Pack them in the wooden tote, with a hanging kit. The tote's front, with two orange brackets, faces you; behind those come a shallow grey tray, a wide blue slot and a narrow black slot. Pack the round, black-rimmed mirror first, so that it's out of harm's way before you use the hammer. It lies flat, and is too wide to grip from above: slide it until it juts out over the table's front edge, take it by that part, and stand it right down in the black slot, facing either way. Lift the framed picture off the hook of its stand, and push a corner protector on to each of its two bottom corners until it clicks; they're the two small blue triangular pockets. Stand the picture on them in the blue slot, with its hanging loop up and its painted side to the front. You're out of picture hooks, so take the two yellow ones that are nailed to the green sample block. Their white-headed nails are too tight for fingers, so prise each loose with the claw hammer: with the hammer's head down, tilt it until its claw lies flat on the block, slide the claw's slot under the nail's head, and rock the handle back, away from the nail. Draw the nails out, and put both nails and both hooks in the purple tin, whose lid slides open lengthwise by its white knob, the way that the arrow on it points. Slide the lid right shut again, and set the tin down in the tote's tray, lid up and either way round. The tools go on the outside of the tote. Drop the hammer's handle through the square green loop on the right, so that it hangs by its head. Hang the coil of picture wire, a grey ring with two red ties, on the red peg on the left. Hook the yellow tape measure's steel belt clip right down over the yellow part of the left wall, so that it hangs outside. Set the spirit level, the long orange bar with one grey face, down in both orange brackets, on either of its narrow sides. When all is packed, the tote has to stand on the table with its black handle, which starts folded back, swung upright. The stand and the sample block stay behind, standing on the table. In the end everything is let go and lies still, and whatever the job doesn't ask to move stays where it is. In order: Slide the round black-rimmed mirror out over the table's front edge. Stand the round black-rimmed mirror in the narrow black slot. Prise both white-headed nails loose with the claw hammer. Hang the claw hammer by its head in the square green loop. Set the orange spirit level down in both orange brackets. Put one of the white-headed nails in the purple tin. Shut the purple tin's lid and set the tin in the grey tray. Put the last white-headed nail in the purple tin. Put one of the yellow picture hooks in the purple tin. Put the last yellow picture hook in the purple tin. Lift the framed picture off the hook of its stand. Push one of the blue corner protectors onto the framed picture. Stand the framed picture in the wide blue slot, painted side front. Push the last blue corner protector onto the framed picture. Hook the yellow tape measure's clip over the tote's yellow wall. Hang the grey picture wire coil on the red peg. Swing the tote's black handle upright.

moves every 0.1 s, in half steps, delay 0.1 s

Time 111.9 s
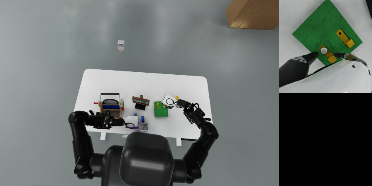C566 R559793348488599494425495566031e600707283 L488795311494600496600506500025e418698299

R499522492 L494504499
R501516494 L494504499
R503510495500500500466 L494504499
R503508495500500500466 L494504499
R504506497500500498490 L494504499
